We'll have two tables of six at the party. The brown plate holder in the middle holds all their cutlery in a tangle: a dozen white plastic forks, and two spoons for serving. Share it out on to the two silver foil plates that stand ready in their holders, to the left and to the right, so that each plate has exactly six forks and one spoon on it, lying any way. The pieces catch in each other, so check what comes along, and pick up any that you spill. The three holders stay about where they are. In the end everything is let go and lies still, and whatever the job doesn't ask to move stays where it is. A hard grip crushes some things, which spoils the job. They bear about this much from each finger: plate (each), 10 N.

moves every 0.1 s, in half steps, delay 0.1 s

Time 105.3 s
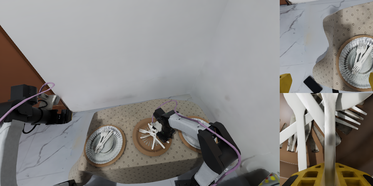C547 R534696325499600498578502563010 L397629327496589546600502505094

R510400492502502500500
R513430487
R513456487
R513476487
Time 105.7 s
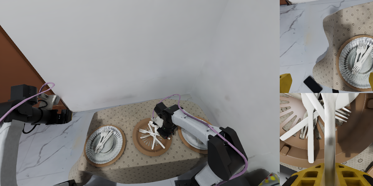C547 R534685325498600500578502563010 L397629327496589546600502505094

R508480494
R506480498
R504480502
R504480504
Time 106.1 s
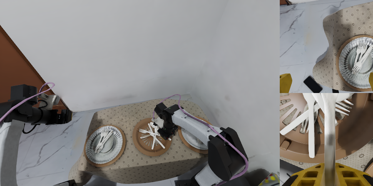C547 R535684324499600497578502563010 L397629327496589546600502505094

R502484504
R500492502
hold
hold
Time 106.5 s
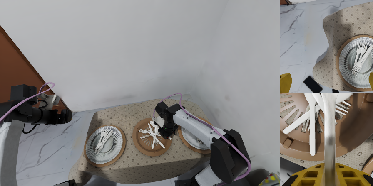C547 R535682324498600499578502563010 L397629327496589546600502505094

hold
R530504501502510502500
R560508501502520502500
R584512498504528502500
R564514495502520502500
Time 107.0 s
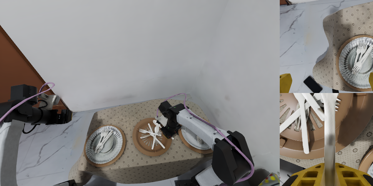C547 R541682325498600501583501556010 L397629327496589546600502505094

R560516497502518502500
R564518499502518502500
R580520496504522502500
R560516497504516502500
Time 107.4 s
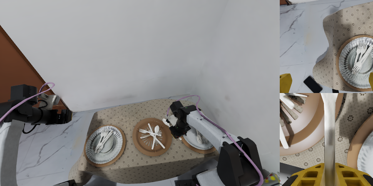C547 R553683324498600502590501543010 L397629327496589546600502505094

R558516497504516502500
R562518501504516502500
R578522497502522502500
R558518497502516502500
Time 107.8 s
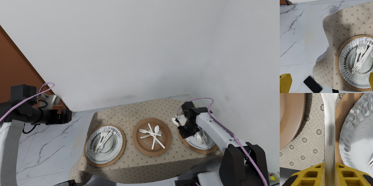C547 R568684324499600504596500528010 L397629327496589546600502505094

R556520498504514502500
R562522499504516502500
R578524497506522504500
R556520498504516504500
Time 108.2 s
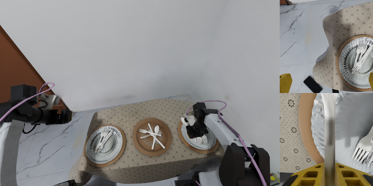C547 R580685324500600506599499514010 L397629327496589546600502505094

R544540500504514504500
R540558502504516506500
R550576500504522506500
R538562504502516506500
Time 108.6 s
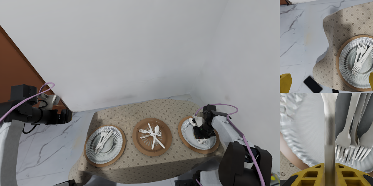C547 R588689323500600508600499504010 L397629327496589546600502505094

R516554509504506504500
R501548512506498504500
R494546506504496504500
R492542504500496506500
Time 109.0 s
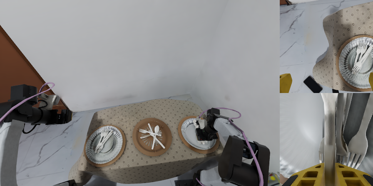C547 R592695323501600509600499498010 L397629327496589546600502505094

R492532504500496506514
R492528504500496506513
R490480500500496506508
R490434496498498506500
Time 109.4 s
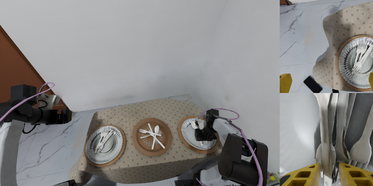C547 R592697324501600510600499498022 L397629327496589546600502505094

R490436498500498506500
R490454498
R487492485496498508500
R485510483492498508500
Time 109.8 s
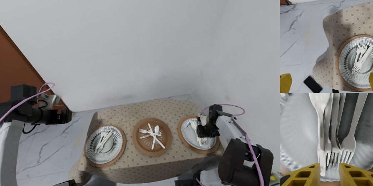C547 R593688325502599512600498498022 L397629327496589546600502505094

R488510491496498508500
R490510498498498506500
R492510498
R494510498
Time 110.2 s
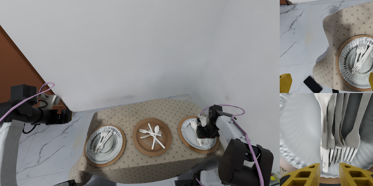C547 R592688324500599510600500498022 L397629327496589546600502505094

R496510498
R498508498
R498506498
hold
